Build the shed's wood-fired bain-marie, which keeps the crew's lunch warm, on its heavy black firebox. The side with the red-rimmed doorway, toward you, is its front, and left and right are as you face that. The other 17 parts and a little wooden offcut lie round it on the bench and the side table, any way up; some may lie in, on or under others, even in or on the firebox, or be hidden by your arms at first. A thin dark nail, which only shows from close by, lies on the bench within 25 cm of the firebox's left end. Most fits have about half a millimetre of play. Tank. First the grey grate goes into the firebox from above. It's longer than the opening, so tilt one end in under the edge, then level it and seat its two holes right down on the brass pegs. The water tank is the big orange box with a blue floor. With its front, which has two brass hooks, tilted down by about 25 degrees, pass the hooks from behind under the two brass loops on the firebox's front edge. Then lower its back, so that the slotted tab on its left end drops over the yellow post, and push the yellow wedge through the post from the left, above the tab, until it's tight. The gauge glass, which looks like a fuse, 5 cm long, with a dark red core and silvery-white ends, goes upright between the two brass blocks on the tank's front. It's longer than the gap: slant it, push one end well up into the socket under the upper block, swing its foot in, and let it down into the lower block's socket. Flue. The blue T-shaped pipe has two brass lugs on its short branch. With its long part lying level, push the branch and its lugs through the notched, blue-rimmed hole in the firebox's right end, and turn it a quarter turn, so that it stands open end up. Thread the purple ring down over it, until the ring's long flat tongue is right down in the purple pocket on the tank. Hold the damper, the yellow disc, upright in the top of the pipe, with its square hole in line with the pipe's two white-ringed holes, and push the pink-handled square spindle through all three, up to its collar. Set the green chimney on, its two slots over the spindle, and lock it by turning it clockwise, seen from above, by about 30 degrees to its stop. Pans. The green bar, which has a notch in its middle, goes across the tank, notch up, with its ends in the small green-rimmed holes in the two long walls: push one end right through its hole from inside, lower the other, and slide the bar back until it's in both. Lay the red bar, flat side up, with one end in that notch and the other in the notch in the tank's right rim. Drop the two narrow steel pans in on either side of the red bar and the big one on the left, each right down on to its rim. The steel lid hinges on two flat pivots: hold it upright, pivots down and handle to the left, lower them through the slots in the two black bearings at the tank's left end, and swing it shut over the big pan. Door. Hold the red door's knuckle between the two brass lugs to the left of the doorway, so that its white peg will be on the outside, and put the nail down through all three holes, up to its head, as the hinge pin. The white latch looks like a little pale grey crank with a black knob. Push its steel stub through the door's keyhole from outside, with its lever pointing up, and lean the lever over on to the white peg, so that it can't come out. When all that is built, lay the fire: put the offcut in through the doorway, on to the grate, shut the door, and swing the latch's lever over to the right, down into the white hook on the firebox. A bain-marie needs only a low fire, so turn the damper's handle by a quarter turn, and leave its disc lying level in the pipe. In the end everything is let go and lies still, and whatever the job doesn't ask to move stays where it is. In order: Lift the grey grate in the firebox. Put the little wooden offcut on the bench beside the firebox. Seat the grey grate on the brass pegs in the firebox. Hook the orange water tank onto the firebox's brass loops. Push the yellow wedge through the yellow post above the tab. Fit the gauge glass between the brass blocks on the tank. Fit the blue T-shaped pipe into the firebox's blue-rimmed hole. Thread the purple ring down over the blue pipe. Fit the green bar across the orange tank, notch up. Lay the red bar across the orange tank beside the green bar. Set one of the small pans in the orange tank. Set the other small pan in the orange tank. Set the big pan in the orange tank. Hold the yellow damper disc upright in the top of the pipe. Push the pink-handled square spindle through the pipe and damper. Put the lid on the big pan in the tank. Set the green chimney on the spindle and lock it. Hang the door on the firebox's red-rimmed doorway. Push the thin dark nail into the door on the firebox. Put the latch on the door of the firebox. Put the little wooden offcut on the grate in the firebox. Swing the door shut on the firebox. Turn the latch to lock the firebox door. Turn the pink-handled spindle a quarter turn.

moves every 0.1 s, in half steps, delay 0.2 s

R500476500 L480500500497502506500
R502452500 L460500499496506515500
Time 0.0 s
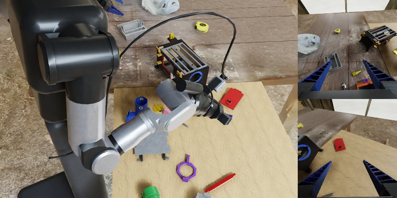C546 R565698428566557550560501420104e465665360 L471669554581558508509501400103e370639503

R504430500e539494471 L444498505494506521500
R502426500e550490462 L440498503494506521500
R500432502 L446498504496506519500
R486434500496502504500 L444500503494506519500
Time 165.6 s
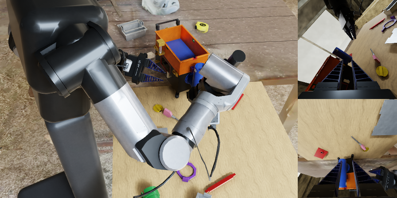C546 R542693426494591542400497491035e506645345 L514686456591505459470578445028e386660479

R486524433492514499500 L500474500514508484500e506500517
R484524433492512499500 L500472500514508482500e507500521
R484524433492512499500 L497474494514510482500
R486524433494514499500 L498474498514508482500
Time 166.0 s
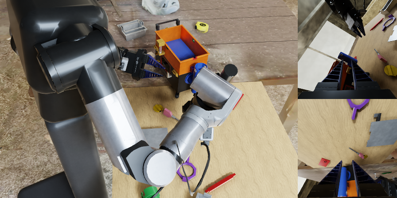C546 R540698414498593537400498500035e499645337 L514681456589499454477586454028e387660479

R486524433494514501500 L498474502516508482500
R486524431492514501500 L498472500516508480500
R486524431490514499500 L498470500516508478500
R487520439492512499500 L500474500512506480500
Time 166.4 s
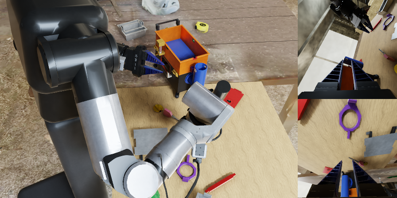C546 R536704399502595532401498511035e488644328 L512674455584492446487594467028e389661481

R488518447494510499500 L500470500514506478500e514502520
R490518449494510499500 L498464496519508474500e517500526
R493510471 L495464493521512471500
R497502492 L496460496519510470500
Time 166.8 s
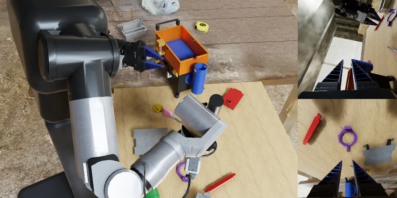C546 R534708387505596526402500519035e480642323 L512668454579485440502598479028e392662483

L498460500518506468500
L498460498518506468500
L498462498516506468500e527502521
L498460498516506468500e529500525
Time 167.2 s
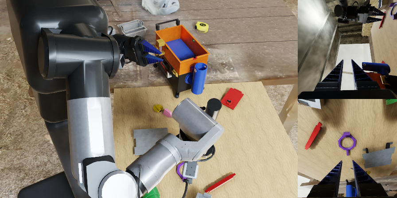C546 R533709384505597525402500521035e478642321 L511660453570478432524597493028e396663486

L495466495516508468500
L496462496516506466500
L500462500516504466500
L498460498514504466500
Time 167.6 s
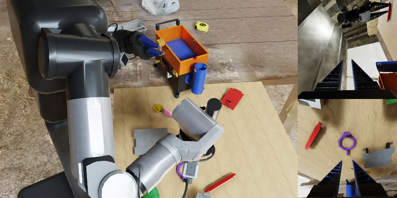C546 R533709384505597525402500521035e478642321 L509653452561471426544590502028e401663489

L498460498512502466500
L498462498512502466500e532498518
L500478500508502479500e520496518
L498484496508502483500
